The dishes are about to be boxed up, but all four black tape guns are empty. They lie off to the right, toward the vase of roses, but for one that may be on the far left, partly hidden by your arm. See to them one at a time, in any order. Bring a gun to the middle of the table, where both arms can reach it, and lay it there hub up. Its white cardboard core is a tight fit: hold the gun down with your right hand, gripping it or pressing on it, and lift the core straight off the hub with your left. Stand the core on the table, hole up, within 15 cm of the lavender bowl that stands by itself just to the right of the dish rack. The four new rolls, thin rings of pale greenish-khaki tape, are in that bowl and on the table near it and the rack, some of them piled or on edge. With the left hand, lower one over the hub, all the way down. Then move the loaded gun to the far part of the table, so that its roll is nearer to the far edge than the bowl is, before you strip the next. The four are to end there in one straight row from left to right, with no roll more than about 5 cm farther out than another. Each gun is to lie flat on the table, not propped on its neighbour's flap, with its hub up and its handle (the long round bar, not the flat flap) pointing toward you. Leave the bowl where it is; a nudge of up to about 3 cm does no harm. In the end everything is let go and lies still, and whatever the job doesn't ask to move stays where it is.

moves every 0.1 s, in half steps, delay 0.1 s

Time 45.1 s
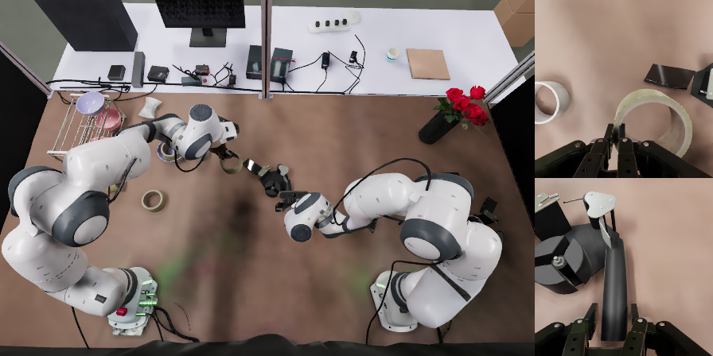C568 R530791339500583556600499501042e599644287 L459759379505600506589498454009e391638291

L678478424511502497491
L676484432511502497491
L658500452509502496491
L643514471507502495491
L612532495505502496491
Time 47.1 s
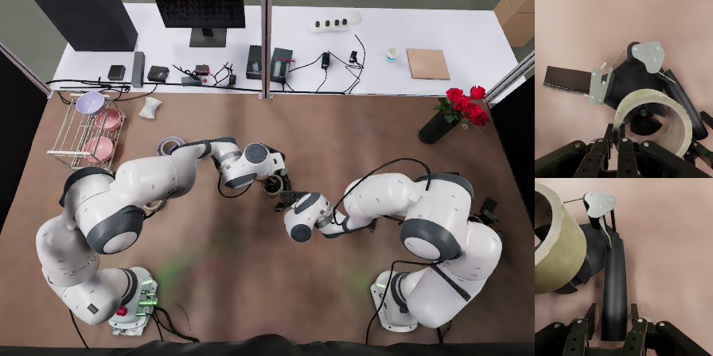C568 R530791339500583556600499501042e599644287 L502768358508599514588499453009e409646292

L496494498
L496496495
L496498495
L496498495
L495498497
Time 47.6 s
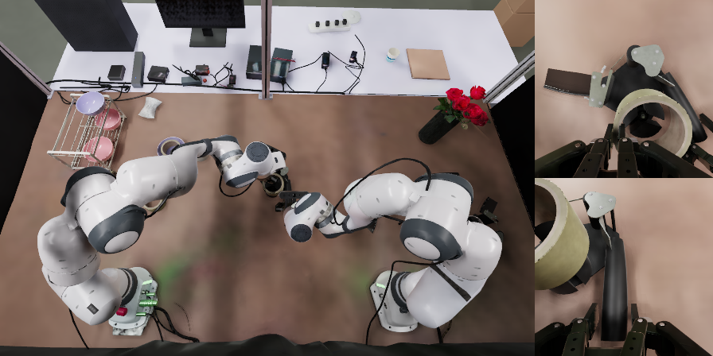C568 R530791339500583556600499501042e599644287 L502767358508599513588500453009e409647292

L496498498
L496498498
L496498498
L496498498
L496498498
L495498497
L496498495
L496500495
L494502494
L494510494
L496516495
L497524496
L499530497
L502534501
L506538501
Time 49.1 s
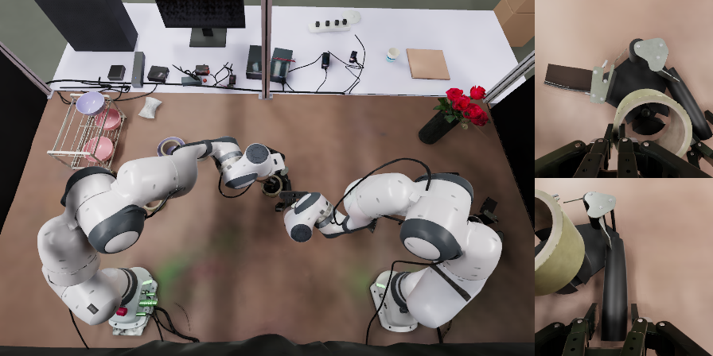C568 R530791339500583556600499501042e599644287 L500770357506599513588501453009e409647292

L511538504
L513538505499500497491
L516536509494500499491
L518536510490500501491
L518546512485500503491
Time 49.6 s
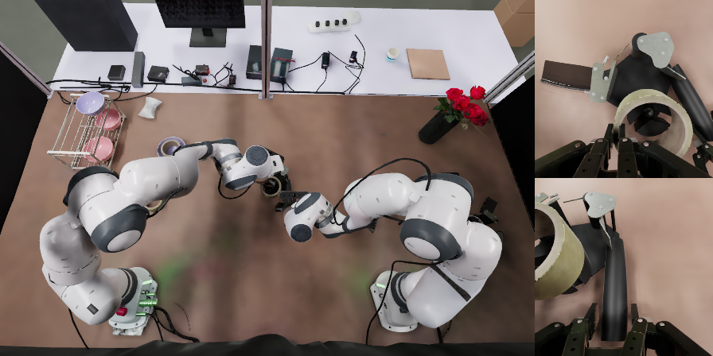C568 R530791339500583556600499501042e599644287 L499772357505599513588501453009e410648293

L520554513478500506491
L522558514477502505491
L525560513475504504491
L525558509478504502490
L522556505481504501490
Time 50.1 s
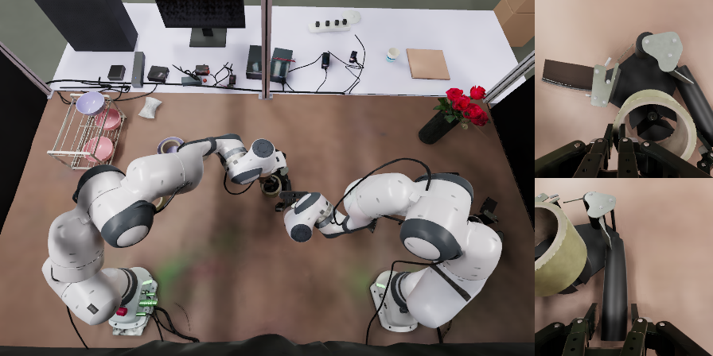C568 R530791339500583556600499501042e599644287 L500774359500600506589503454010e412652296

L519550499485504499490
L516538500486504497490
L516522500489504496490
L516510500489504494490
L516506500491504495516
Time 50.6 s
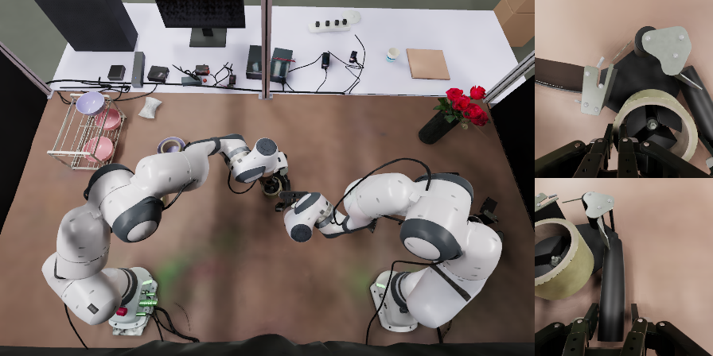C568 R530791339500583556600499501042e599644287 L500780360498600503589503455010e414657299

L516506500491506495516
L515508501493504496516
L512510500495502497506
L507512499
L503510499
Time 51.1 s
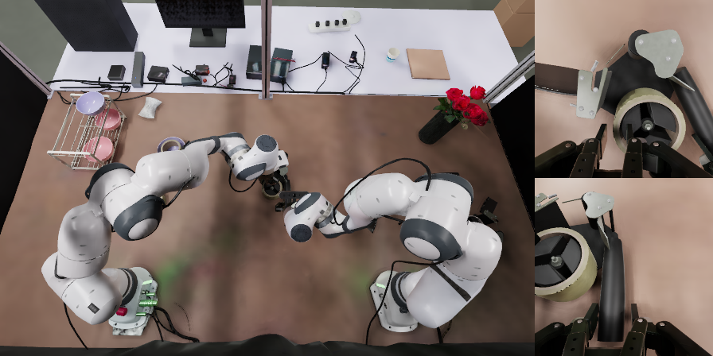C568 R530791339500583556600499501042e599644287 L502780360500600499588500453026e414658301

L501504498
hold
L498496499
L498496499
L496496498
L496490498
L496482498
L496450498
L495418497
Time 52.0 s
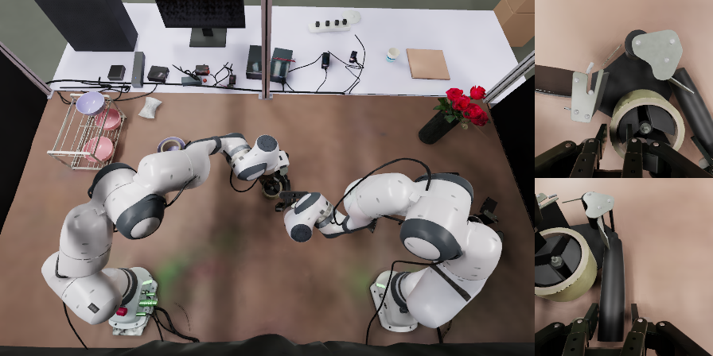C568 R530791339500583556600499501042e599644287 L503781360500600498588499453026e415659301

L485388499
L473368499
R500490500498500499500 L439386499
R500478500496500500500 L410412499
R500470509482500499500 L360454497502500501540
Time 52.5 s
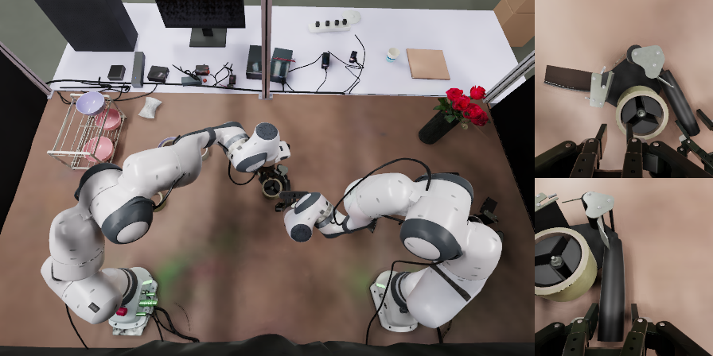C568 R530791339500583555600499501042e600644287 L501762361501600498588499453026e410652297

R500460521473500499500 L322482492502500501540
R501462544462498500500 L291496491502500501540
R502472563452498501500 L276498489503500499540
R503484570453498502500 L279496487505500498533
R498498570455498503500 L289492485507498499520
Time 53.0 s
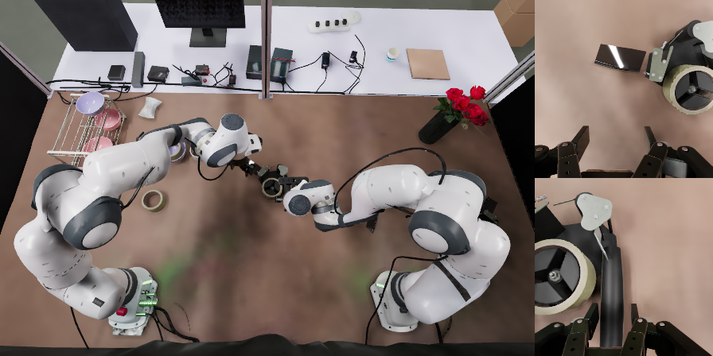C568 R531785344502594535600497501042e605643290 L472759364500600496588498452074e396640291

R491514550467498502500 L327490483507498499507
R488526530477500501500 L362490482507498499500
R486538508487500500500 L410492481507500499500
R487542495492500498500 L446494482507500499500
R490536490495500497500 L470494484507500499500
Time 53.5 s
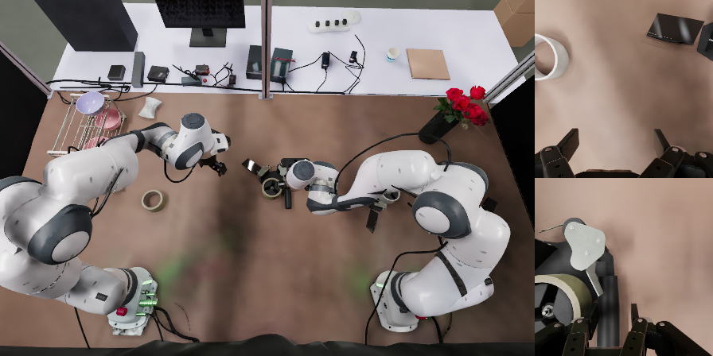C568 R531786354499598519600500502042e611647298 L445759365499600496588499453087e386632282

R492530493 L482496488506500497500
R493520496 L484494491506500497500
R496518498 L484494491505500498500
R498516499 L484494491505498498500
R497514501 L484494491505498498500
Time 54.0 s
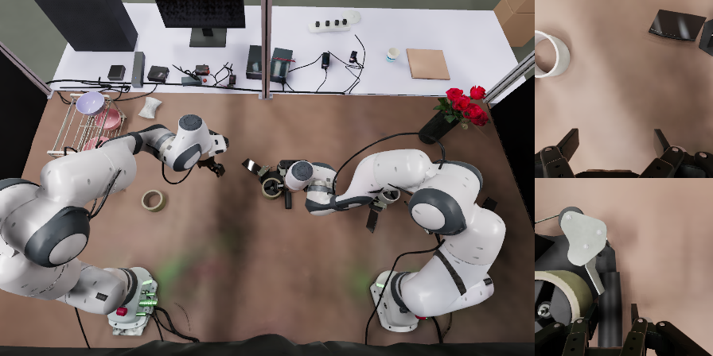C568 R530788353499599517600501502043e611649300 L444759364500600497588499452087e386631281

R497514501 L484494491
R497512501 L488494493
R499510502 L494496494
R500506504
R500502504 L504502500
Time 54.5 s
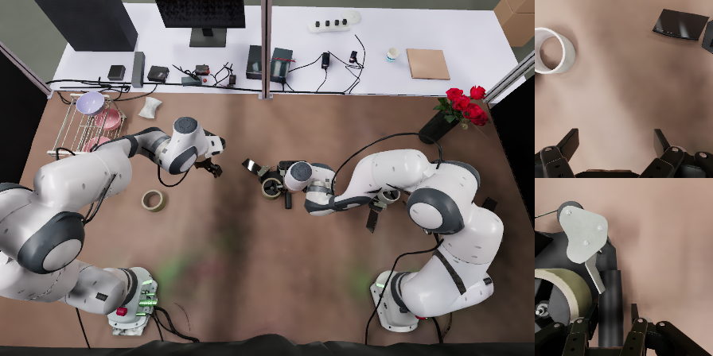C568 R530790352499599516600500503043e610650301 L441758363500600499588499453087e384630278

R502500505 L506504501
L505504503
L505504503
L503504504
L503504504
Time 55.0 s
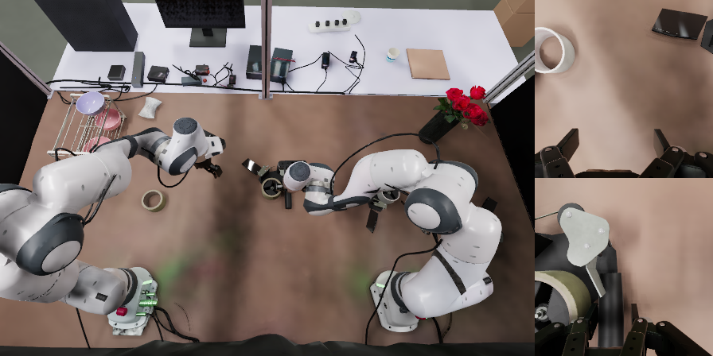C568 R530790353500599517600499503043e609650301 L441758362500600499588499453087e384630278

L503504504
L503504504
L503504504
L503504504
L503504504
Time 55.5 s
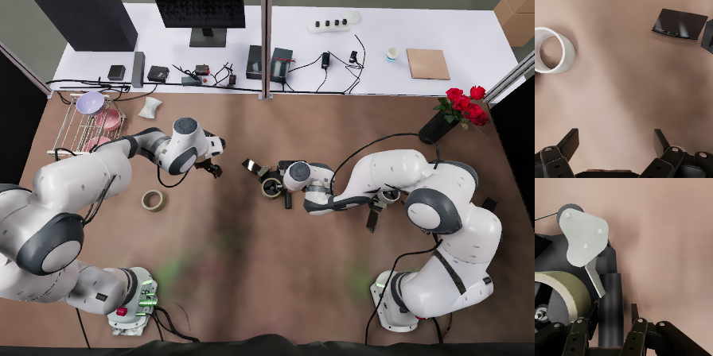C568 R530790353500599517600499502043e609650301 L441758362500600499588499453087e384630278

R502500496500500500460 L501504503500500500491
R502500496500500500460 L498502504500500500491
R502500496500500500460 L479502505500496500491
R502500496498500499468 L460500503500492500500
R504490497498500499468 L422500501500484500500
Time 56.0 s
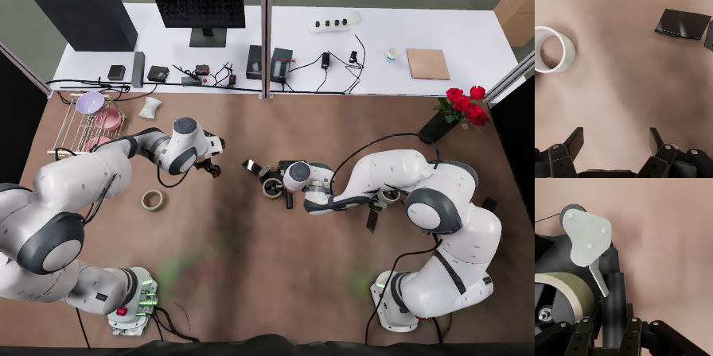C568 R530790353500598517600499502032e609650301 L440758363500600499589499454078e384630278

R504478497498500499468 L390500497500478500500
R514460503 L347496492502472501500
R525442509 L319488486504466502500
R553442524 L301480481504462500500
R575444538 L295476475504460500500
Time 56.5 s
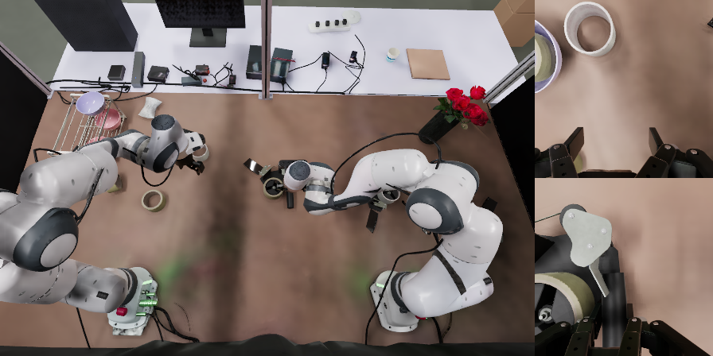C568 R532789355502599517600498501032e612649301 L415761366500600497596499471078e379629276

R611452556 L296476473504460500500
R636460565 L299478472504460500500
R653464574 L305482473504460500500
R659466580502498508490 L308484475503460499500
R664466584502498508490 L310486476502462501500
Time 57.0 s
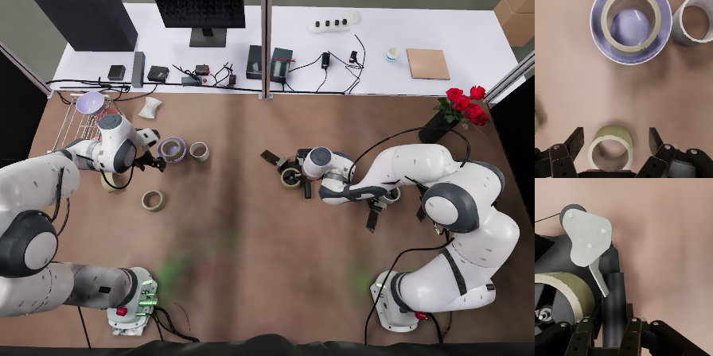C568 R555787366504599516600496500032e621646301 L379760366501600498600499495078e372626269

R663466586503498506490 L311486479502462501500
R660464587505498507490 L317488480504462502500
R656464590505498507490 L323488481504464502500
R653466590505498507490 L346488487501468503500
R653466595505496507490 L367490494501472503500
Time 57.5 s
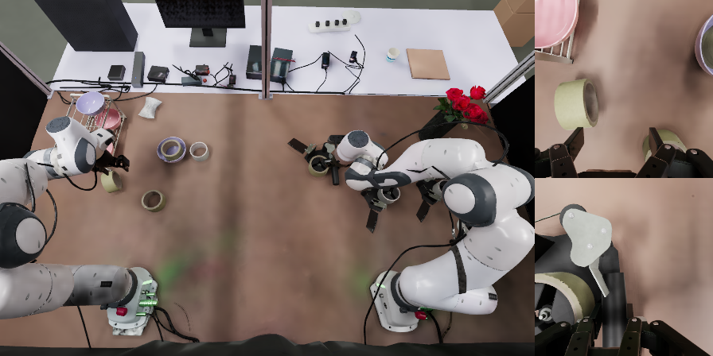C568 R592787384504599514600496499032e637645301 L340759363502600500597498523078e365626268

R652466601505496507490 L402494501499480502500
R650470609507498508490 L429502505496486503500
R651476612505498507490 L460516506496492503500
R650484614505498507490 L479528505
R650488614502498508490 L489532503
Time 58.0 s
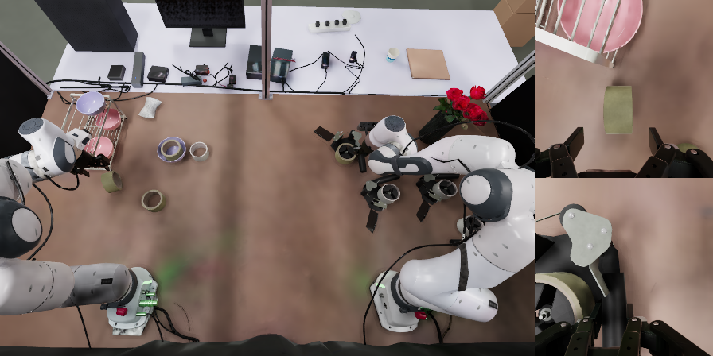C568 R622784398504599516600496499032e648647301 L327759362501600501595499532078e363627270

R649488615502498508490 L492530502
R637488609502498508490 L495520502
R625488605503498506490 L496510503
R595488588503496506490 L496502503
R573486576503496506490 L496498503
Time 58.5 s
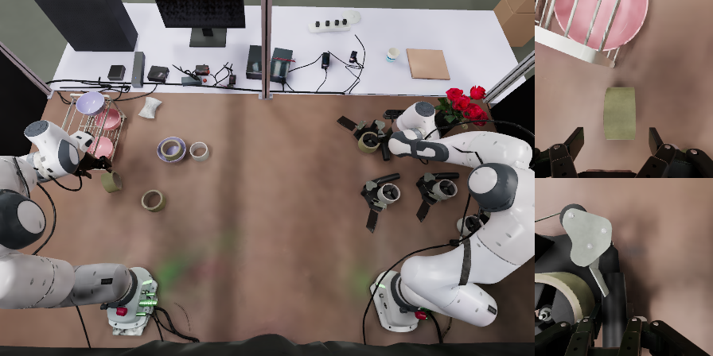C568 R652784414504599516600496498032e659655306 L326763362500600500595500533078e363628273

R539484558502496508490 L496498503
R519482545502496508490 L496498503
R505488532502496508490
R497496526503496506490
R493506521503496506490
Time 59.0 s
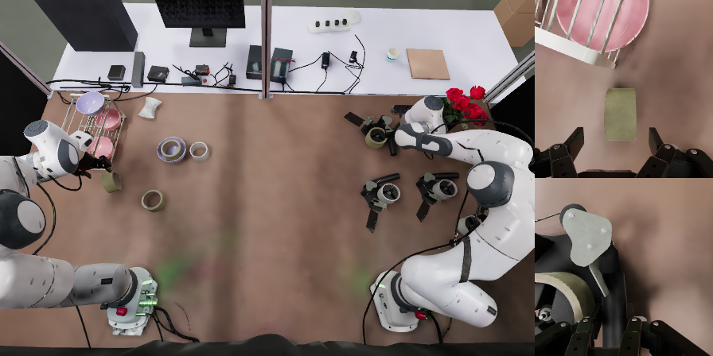C568 R660786420504599515600496498032e663661309 L326763363500600500594500533078e363628273

R494512519503496506490
R495508522506496506490
R497502526506496506490
R499496527507496504490
R500494525507496504490
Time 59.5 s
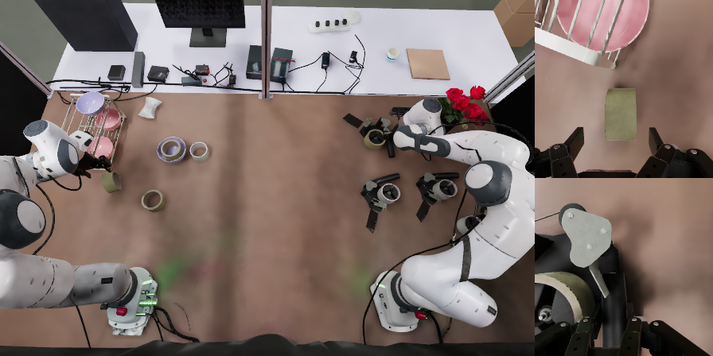C568 R660789419503599514600498498032e664663310 L326763363500600500594500533078e362628274

R500492525507496504490
R498492524507496504490
R498492524507496504490
R498492524507496504490
R499492522505496503490
R498490517
R499490511
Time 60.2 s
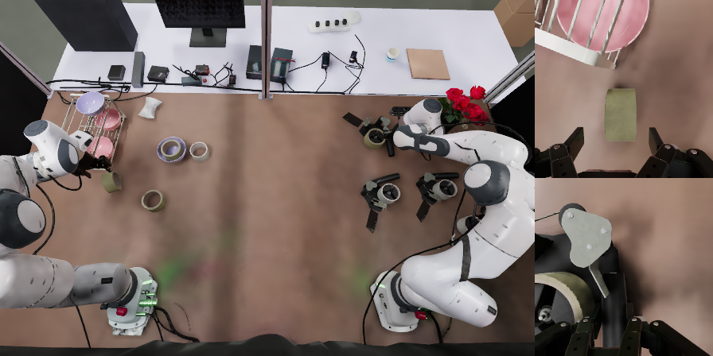C568 R660790422502599516600498499032e664664310 L326763363500600500594500533078e362628274

R497492505
R498494499
R499498497
R500498496
R500498496
R500498496
R500498496
R500498496
R500498496
R500498496
R500498496
R500500496 L503502499
R500502496 L504502497501500498500
R500506496 L504514497
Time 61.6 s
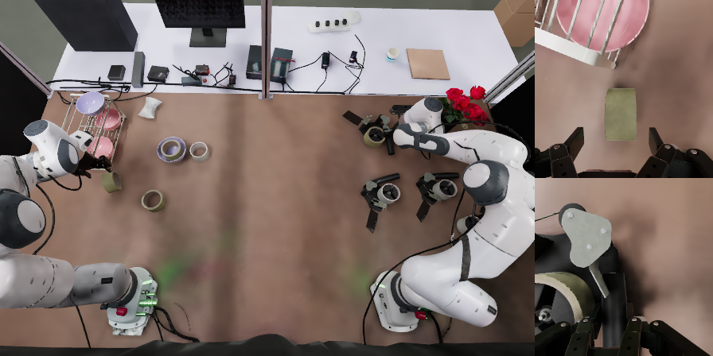C568 R660789423501598517600499500032e663665311 L326763363500600500594500533078e362628274

R500512496 L504524497
R502512496 L504540497
R501512498 L501554498
R500510500500500500514 L499562502
R499508502502500501511 L501566503
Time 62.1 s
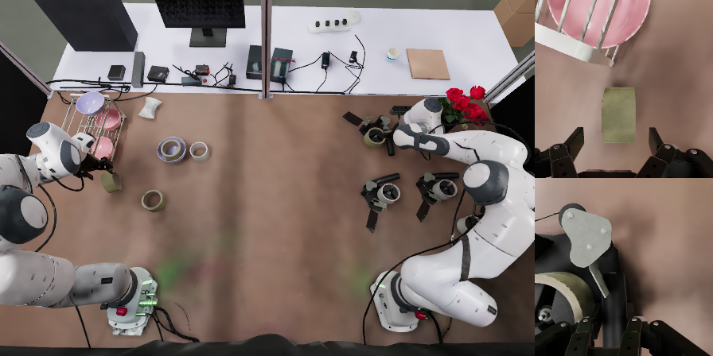C568 R660789422501599517600499500032e663665311 L326767362502600499594499534078e362629277

R496508503502500501511 L502556501
R496508503 L503544499
R497508494 L502526501
R497506489 L502512501
R498492478
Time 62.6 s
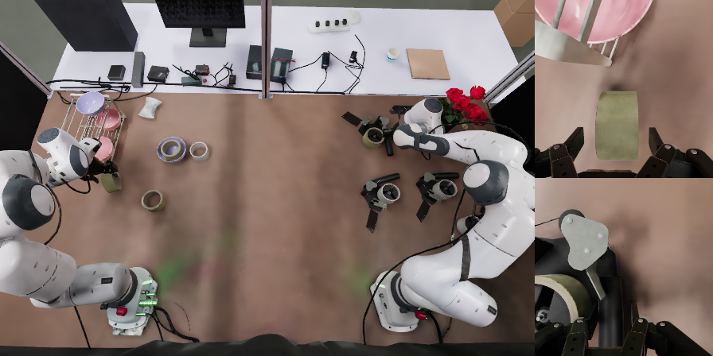C568 R660789423501598518600499500043e663664310 L326776362502600498594499534078e361631284

R497478464
R498456444
R500440429
R496436420
R492438418 L503502495
